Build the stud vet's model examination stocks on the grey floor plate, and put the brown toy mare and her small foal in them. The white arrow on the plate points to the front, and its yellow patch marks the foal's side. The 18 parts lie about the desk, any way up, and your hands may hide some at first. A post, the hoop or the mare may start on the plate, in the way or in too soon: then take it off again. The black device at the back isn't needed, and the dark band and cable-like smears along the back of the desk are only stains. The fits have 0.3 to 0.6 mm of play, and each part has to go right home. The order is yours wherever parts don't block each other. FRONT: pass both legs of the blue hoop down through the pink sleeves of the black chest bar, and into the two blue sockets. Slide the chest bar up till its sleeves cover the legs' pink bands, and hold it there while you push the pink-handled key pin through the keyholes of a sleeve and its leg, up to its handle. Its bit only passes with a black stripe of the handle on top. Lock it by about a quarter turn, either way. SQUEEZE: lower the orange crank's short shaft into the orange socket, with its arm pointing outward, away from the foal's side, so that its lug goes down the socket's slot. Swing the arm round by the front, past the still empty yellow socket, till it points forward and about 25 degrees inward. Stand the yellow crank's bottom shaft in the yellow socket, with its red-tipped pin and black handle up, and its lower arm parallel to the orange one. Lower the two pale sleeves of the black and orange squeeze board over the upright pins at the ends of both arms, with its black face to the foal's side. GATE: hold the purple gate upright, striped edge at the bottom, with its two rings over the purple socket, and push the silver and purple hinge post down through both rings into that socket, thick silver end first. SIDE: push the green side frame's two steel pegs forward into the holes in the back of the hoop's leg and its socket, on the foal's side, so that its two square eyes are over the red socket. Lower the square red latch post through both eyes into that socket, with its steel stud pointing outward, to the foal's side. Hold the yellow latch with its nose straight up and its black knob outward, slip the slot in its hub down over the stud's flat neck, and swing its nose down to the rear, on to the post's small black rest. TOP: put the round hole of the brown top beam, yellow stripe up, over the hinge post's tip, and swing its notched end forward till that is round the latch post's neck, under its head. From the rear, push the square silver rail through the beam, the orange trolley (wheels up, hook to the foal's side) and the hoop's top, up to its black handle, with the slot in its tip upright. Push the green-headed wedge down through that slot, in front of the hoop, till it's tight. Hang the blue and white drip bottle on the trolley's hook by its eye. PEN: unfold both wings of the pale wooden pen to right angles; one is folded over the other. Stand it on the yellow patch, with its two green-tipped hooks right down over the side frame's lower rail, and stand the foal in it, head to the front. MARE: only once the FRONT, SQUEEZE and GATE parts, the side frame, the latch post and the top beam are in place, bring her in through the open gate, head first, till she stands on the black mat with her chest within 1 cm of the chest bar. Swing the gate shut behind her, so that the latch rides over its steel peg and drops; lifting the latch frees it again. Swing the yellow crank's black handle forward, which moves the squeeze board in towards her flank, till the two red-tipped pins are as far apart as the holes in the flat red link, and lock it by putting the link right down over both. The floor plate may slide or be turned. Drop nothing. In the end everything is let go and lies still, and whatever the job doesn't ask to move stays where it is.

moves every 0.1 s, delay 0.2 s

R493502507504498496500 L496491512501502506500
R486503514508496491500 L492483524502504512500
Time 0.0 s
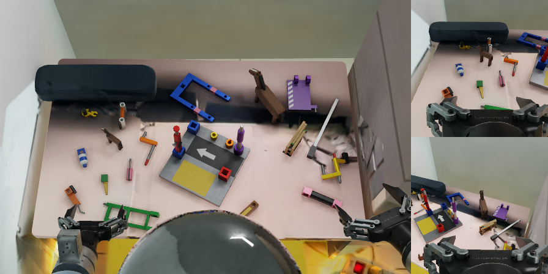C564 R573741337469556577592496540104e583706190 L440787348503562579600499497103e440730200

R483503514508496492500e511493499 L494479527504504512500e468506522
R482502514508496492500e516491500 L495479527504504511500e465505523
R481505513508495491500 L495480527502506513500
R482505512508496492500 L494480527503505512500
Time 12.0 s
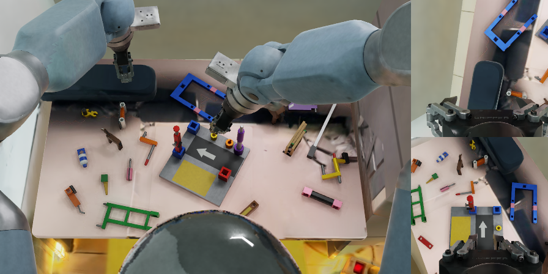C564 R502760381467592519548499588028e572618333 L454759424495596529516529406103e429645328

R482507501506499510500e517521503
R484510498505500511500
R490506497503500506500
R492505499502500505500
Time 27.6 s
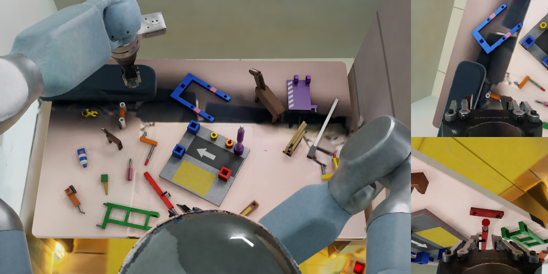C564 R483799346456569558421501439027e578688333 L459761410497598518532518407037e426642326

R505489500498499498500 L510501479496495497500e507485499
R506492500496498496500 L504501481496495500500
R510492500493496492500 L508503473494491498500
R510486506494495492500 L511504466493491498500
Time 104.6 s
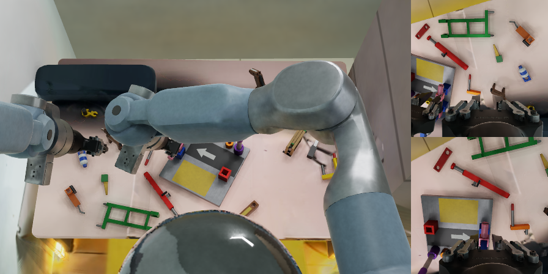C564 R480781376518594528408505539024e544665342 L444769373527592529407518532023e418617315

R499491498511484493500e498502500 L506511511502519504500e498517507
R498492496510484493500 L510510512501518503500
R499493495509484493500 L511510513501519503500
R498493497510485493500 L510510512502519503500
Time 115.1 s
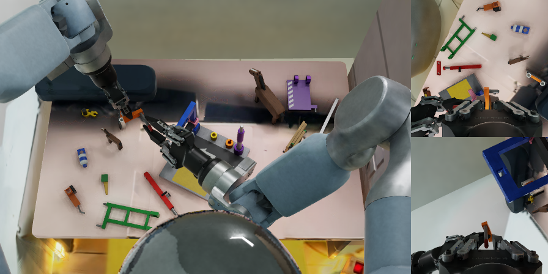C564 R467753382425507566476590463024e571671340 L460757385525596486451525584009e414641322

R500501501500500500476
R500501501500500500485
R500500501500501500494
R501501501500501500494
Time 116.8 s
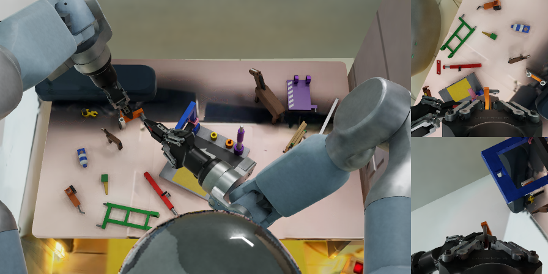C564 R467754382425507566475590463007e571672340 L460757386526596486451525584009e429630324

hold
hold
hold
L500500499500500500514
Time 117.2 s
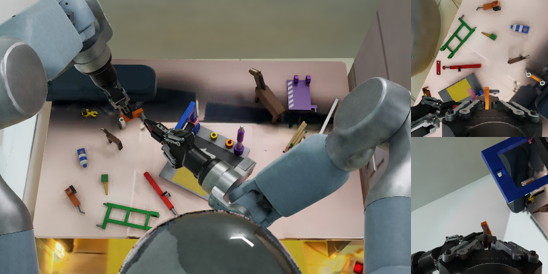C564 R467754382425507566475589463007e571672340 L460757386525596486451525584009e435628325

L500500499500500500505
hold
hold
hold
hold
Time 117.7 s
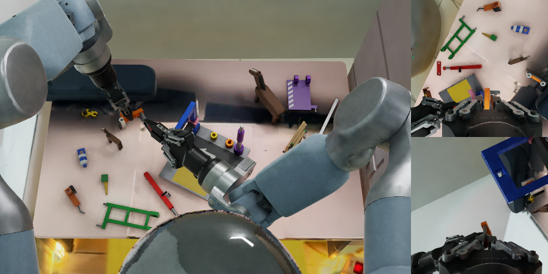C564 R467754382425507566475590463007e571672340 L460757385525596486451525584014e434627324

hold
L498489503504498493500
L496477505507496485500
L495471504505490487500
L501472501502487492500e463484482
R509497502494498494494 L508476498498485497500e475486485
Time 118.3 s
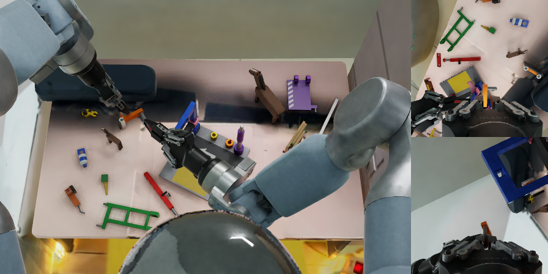C564 R467754382425507566475590463007e572670340 L457750387538592496448525582014e426623321

R518494504489495489494 L509479498496482499500
R523485507489493489494 L511487498495483501500
R522487504489493489494 L506494498494483502500
R523489505489494489494 L499498497495482502500
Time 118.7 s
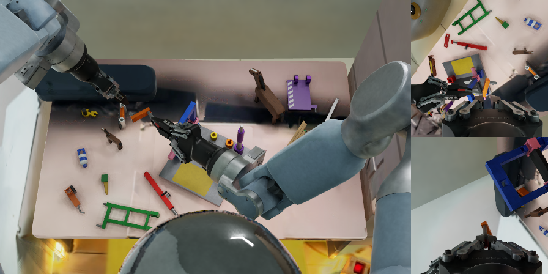C564 R473753384423525559490586451007e576657340 L459742387540592502430529565014e418617315

R521490505489493489494 L494499496496482502500
R522493506489493488494 L487500494496482503500e504486493
R523494508489494488494 L483502493496482503500e508485494
R524495508489494488494 L478512492496482504500
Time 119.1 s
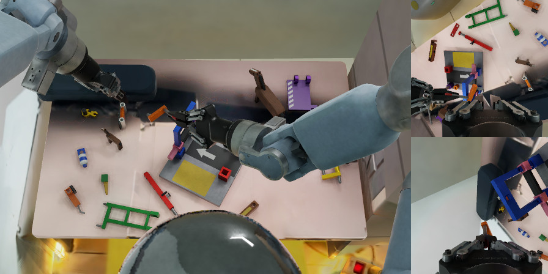C564 R482751385425548545511576436007e582637337 L457741386537593506414531541014e418614313

R524496510490494488494 L478521492496481504500
R521497510491494490494 L482529492496484503500
R517497509492495491494 L484534492496486503500
R515498508494496492494 L486533493496488503500
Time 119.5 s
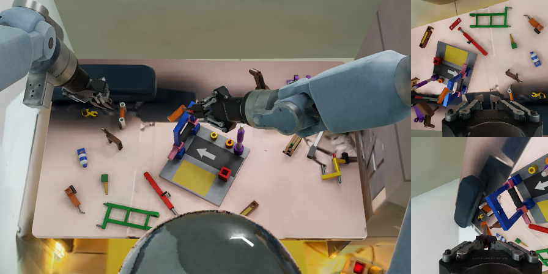C564 R493751388432568527531560426007e581625333 L449749384530595511405528512014e419613313

R513497507494496493494 L488532493497489502500
R515499506493496492494 L488534496498488502500
R515498507494496492494 L486537494497488503500
R508498506497497496494 L491523495497493502500
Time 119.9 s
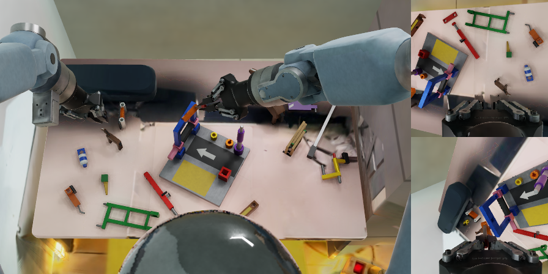C564 R498751389439577517540549423007e579621333 L444760383525596513404526496014e419617316

R512504506494496494494 L497508498
R520512504489494489494 L499500502e492503498
R521520510491494489494 Le491503498
R519527511492495490494e492531514 L502500501
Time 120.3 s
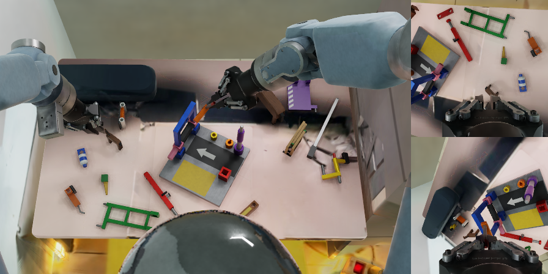C564 R504753390448585504551535421007e575623334 L441766381523597511403524489014e419621318

R515526506493497492494e499532511 L503500501
R509524507494497495494
R511528506494496494494
R511531506494497494494
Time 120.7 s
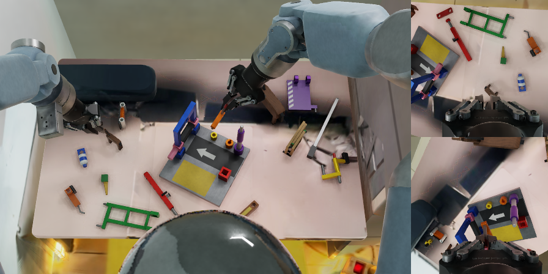C564 R512763393459591491559519422007e571633339 L442766381523597512404524489014e417622317

R506519505497498496494e498528505
R505515505498498497494e503526503 Le494502499
R502514503497499498494 Le493502498
R504516502497499497494
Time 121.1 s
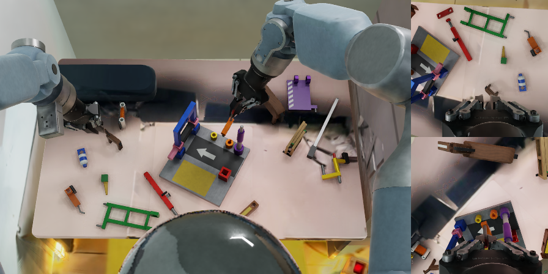C564 R516772394467593484564510424007e567644342 L442766381523597511403524490014e417622317

R502512502497498498494
R501509503498498498494e499521501
R501508503e503519500
R498506502499500500494
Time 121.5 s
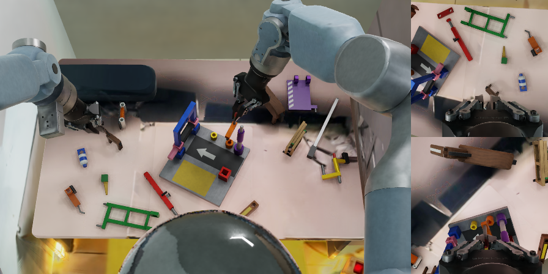C564 R518778395472594480566503425007e565653342 L442766381523597512404524489014e416623317

R502506501
R500506501498499499494
R499506500e499516500
R498505501e503514499
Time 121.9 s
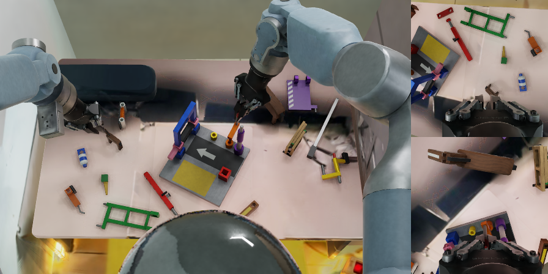C564 R519781395474594477567501426007e566658342 L442766381523597512404524489014e415623317

R498502500
hold
hold
hold
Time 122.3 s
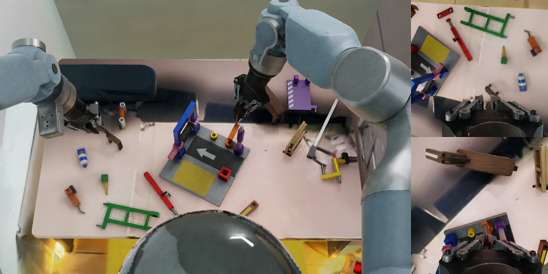C564 R519782395473594477567501425007e566660342 L442766381523597512404524489014e415623317

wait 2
R500503500499502500494
R500505501499505500494
R499505501500504500494
R498501500
hold
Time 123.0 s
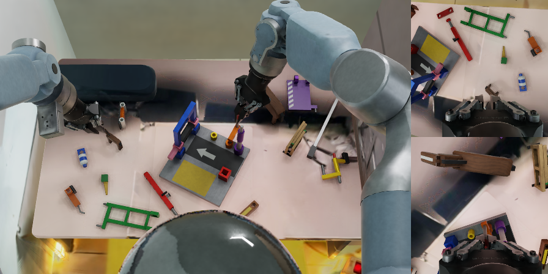C564 R519783396473594478563500423007e566661342 L442766381523597512404524489014e415623317

Re503504499
Re503504499
R497500499
R498501499
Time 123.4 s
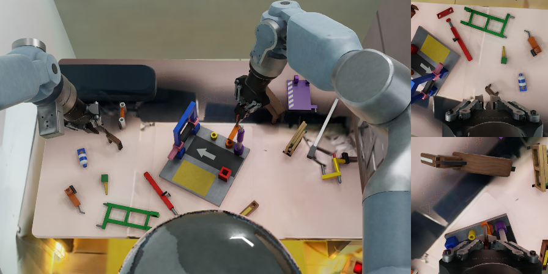C564 R519783396473594478563500422007e567662342 L442766381523597512404524489014e415623317

hold
hold
hold
hold
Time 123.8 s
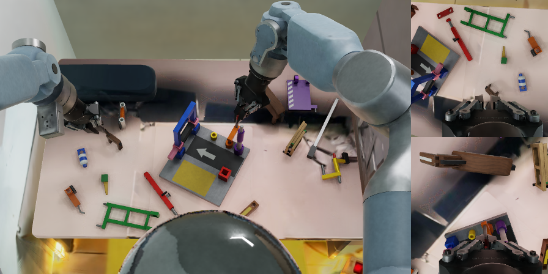C564 R519783396473594478563500422007e567662342 L442766381523597512404524489014e415623317

R498499500
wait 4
R499501500
R500502500
R500503500
R500504500
R500504500
R500504500e504509498
R500505500e504511498
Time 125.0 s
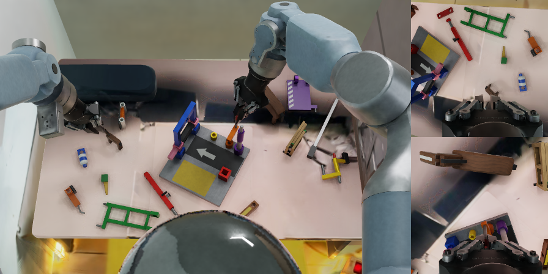C564 R519784396473594478563500422007e567664342 L442766381523597512404524489014e415623317

R500506500
R500507500
R500507500
R500507500
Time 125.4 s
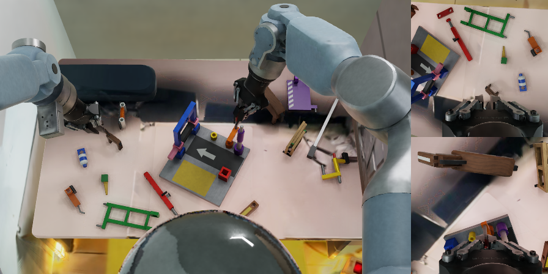C564 R519786396473594478563500422007e567666341 L442766381523597512404524489014e415623317

R500506500
R500504500
R500502500e502506499
Re502506499
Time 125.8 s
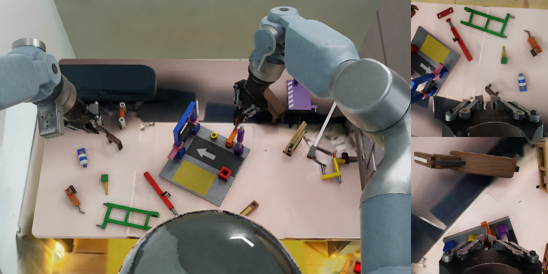C564 R519788396473594478563500422007e567668341 L442766381523597512404524489014e415623317

hold
hold
hold
hold
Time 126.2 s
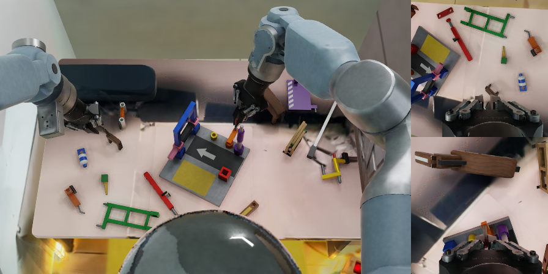C564 R519788396473594478563500423007e567669341 L442766381523597512404524489014e415623317

hold
R500501500500500500509
hold
R495501502500498500500
R490501504500496500500
R486500503500496500500
R487500502500497500500
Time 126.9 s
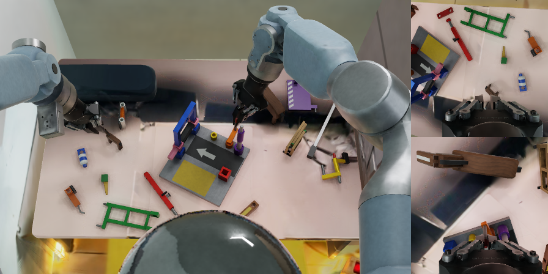C564 R516788397474594477566500425007e564670341 L442766381523597512404524489014e415623317

R487500499500496501500
R487500498500496501500
R488501496500496500500
R488501494500496500500
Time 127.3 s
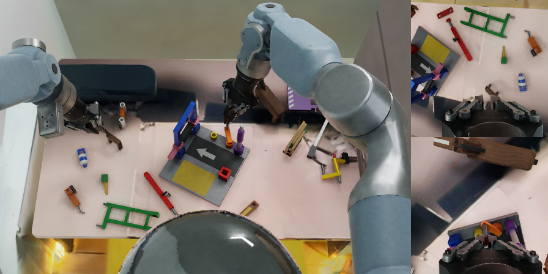C564 R512788396475594475570500428007e560672341 L442766381523597512404524489014e415623317

R488501491500495500500e502503499
R489500489500495500500e505502499
R490500487499497502500
R495501489500497501500
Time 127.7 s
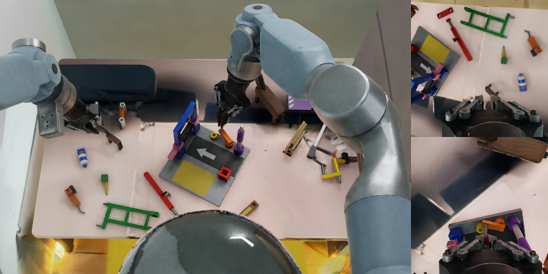C564 R508788393477594474574500433007e559672341 L442766381523597512404524489014e415623317

R497501492500497500500
R499501494
R500501495500498499500
R501501493500498499500
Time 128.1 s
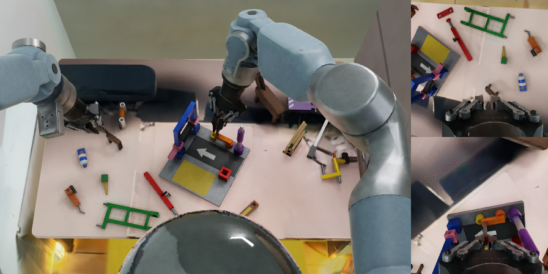C564 R506788390476593473576501435007e561671341 L442766381523597512404524489014e415623317

R501501492499497500500
R502501493
R503501495
R503501497
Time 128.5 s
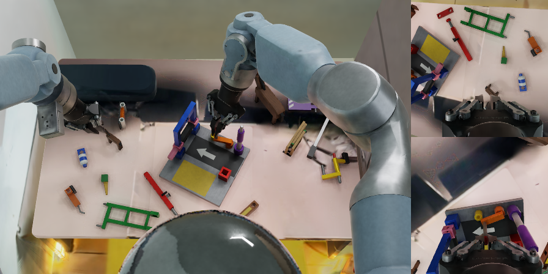C564 R505788388477593472578501437007e561670342 L442766381523597512404524489014e415623317

R504501499
R504501500
R504501500
R504501500
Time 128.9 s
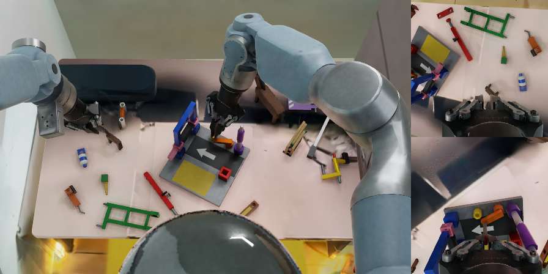C564 R505788388477593472578501438007e562670342 L442766381523597512404524489014e416622317

R504501500
R504501500
R504501500
R503501500
R503501500
R503501500
R503501500
R503501500
R501500500 L505494498497493499511
R500500500 L510488496493485499511
R500500500500500500514 L514484496492484499508
R500500500500500500512 L515483497492484498500
R502486504504500496508 L513484497492484498500e498495497
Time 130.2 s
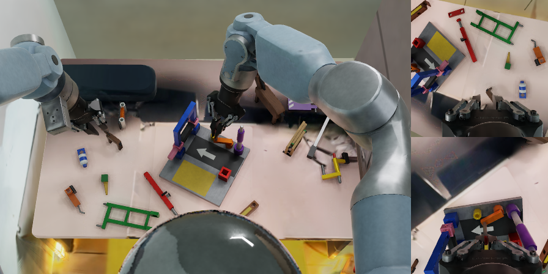C564 R506788388478593472578500438010e562668342 L445763379523597507408524470024e417621316

R504473508508501492500 L511484498492484499500e494497496
R496465506504507494505 L514483498492483498500
R491469498497513495505 L514483499493483498500
R492473497495516495500 L513483498492484499500e493499497
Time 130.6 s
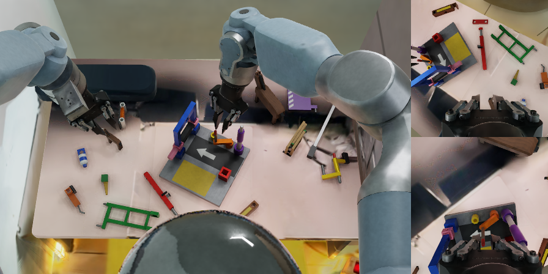C564 R508780390485597479574497433019e564662342 L450757377525597501419522445024e417619316

R489472500495516496500 L513484497492484499500e489502496
R488472500495516496500 L516484499492483497500
R489473501495516495500 L515485497492483498500
R490473500495516495500e487485501 L514485500492483499500
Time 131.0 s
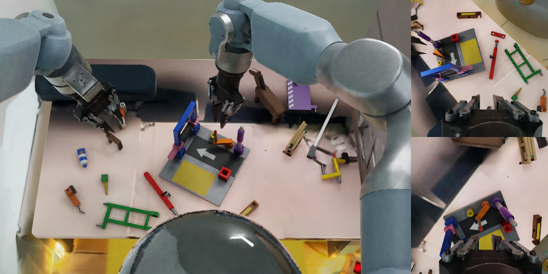C564 R508770389488596474555485418022e563656343 L456751375529596495437515424024e416618315

R491474500495517495500e488484501 L516485499491484500500
R502479498496515491500 L517487501490484500500e500506503
R506484495497514490500 L519489502490484500500e500509504
R512491488499513488500 L521491503490484499500
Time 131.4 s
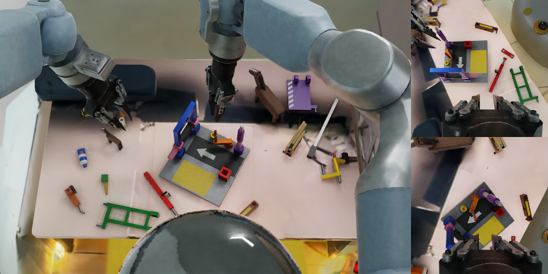C564 R507760388492595470531473409022e560650343 L461745375531594489458503409024e417618315

R518496484499511486500 L521491503489485500500
R523503480499508485500 L520492504489486500500
R526507480500506485500 L519493505490487500500
R516506485501503490500e493486499 L512496504494491500500
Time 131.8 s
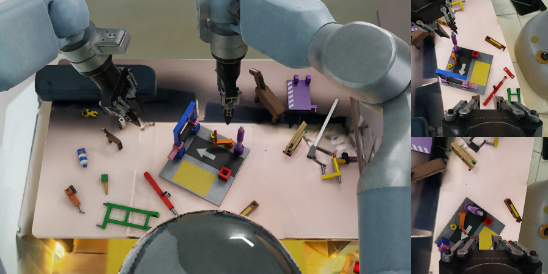C564 R516759383506595469507469405022e559645342 L470741375536592482480488403024e419622318

R517506486501503490500e490486499 L513496504494491501500e500512505
R525507485501504486500 L516495502491488501500e501515506
R519507485500503490500 L516495503493491499500
R518508486501505491500 L514495503493491500500
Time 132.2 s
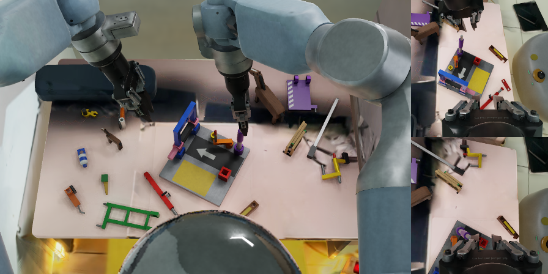C564 R526762377521593470495470405022e557641342 L475739376538589477496476403024e421626321

R524510486503508489500e493493499 L517494503491488500500
R519509488501506492500e489492499 L515496503493491500500
R520509491503509493500 L515496504492490500500
R523512493506515494500 L519493503489486500500e505515506
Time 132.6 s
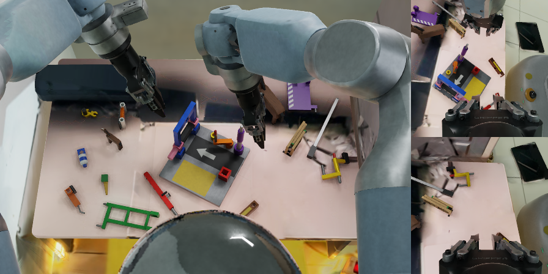C564 R535767371530590469480474406022e554638341 L481737378543586472511464407024e424631323

R530512496506516494500 L521493504489485500500e505515506
R525512498506516497500 L522493504489485500500
R520512500507516500500 L520495503489484499500
R518511500507516501500 L519498502490484498500
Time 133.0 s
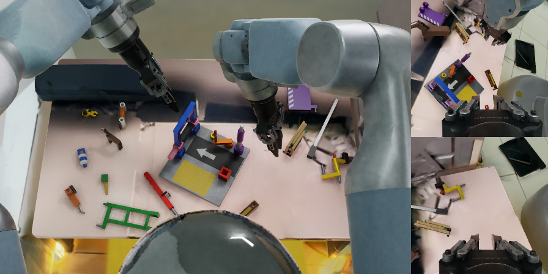C564 R544771370527591470458483411022e551634341 L488734379549581469529451418024e426635325

R518512499507517501500 L514503501491484497500
R517512498507517501500 L513505499491483495500
R518512497507517501500e514497498 L510510495492483494500
R517512498507517501500e511497498 L507515493493484494500
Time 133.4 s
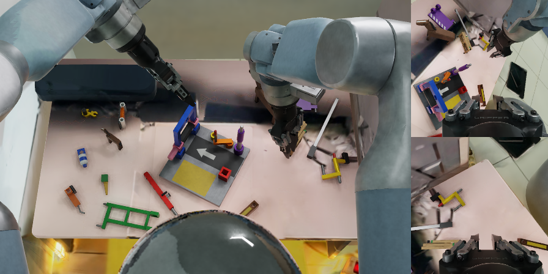C564 R552777371518595474437491423022e556632340 L496733381562574472544439434024e424638325

R518512499506517500500 L505516491493484494500
R517512499506517501500 L506515491494484493500e482501494
R516513498507517501500 L508515490494484492500e485500494
R517514496507517501500e513499498 L504518489494484494500
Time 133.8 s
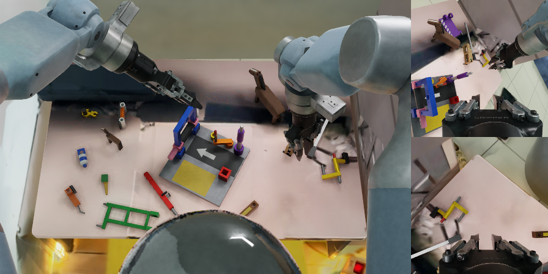C564 R559782372510598481419497441022e563632340 L499738380575564484551429452024e416640322

R516513497507517502500e511500498 L503517490494483493500
R518512499507517501500 L507516489493484492500
R516511498506516501500 L506510491495491495500e498501499
R511510497505513501500 L504504493e509493503
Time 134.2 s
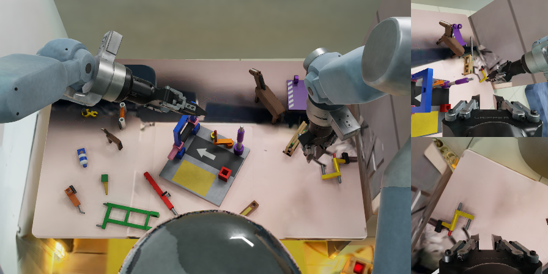C564 R567788372503600491406500467022e571632339 L501745378584554501552420472024e410641320

R509509497503510501500 L500501497
R504505497501506500500 L500500499
R503504499502505500500
R502504500503505501500 Le508493503
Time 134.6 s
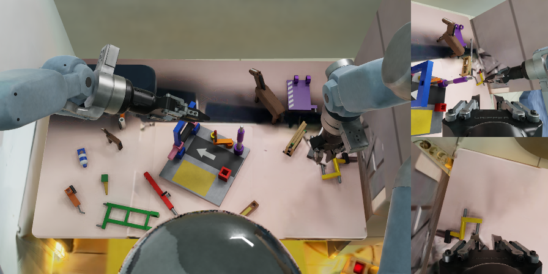C564 R571790372502600495402501479022e576633338 L502745378584554501552419473024e410640320

R504504498502506501500 Le509493503
R503504498501505500500 L499501498
R503504499502505500500
R503505499502505500500
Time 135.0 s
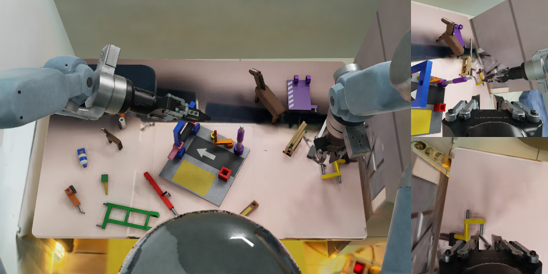C564 R573792372501600498401500486022e578633337 L502745377584554501552419473024e412639320

R502504497501504500500
R499502498
R498501499e505501498 Le505497501
Re505501498 Le505497501
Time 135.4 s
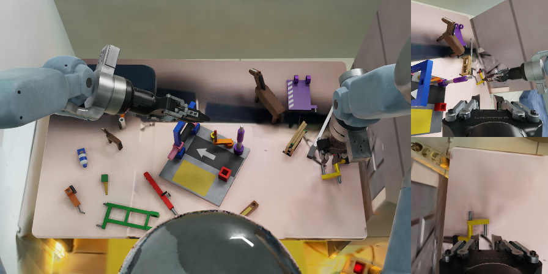C564 R575793372501600500400501491022e580634337 L502745377584554501552419473024e412639320

R496500499
R496500500
R497500500
R497500501
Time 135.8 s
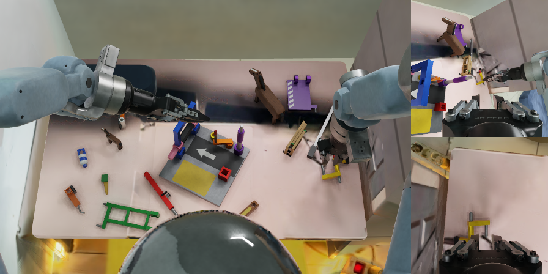C564 R575793372501600500400501492022e581634337 L502745377584554501552419473024e413638321

R496500501
R496500501
R496500500
R496500500
R496500500
R496500500
R496500501
R497500501
R499500500
hold
R499509501
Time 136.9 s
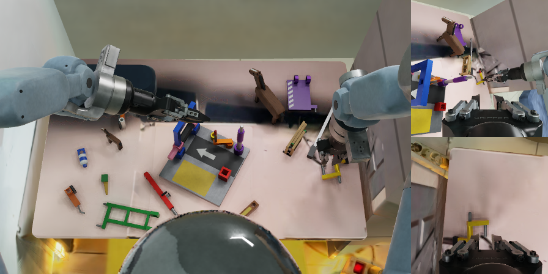C564 R575793372500600500400500491022e580635337 L502745377584554501552419473024e413638321

R498516501
R498515501
R497512502
R497510503
R497509501
